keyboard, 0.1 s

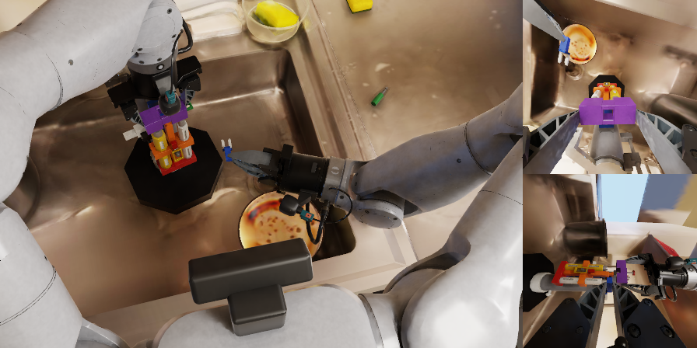R -44 801 420, -97 -3 26, 2 -100 -2, 7. L -164 755 486, -4 100 2, -88 -2 -48, 73. Camera 1115, 0 90 44, 100 0 0

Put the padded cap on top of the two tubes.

R> x7 L> f1 w1 x41
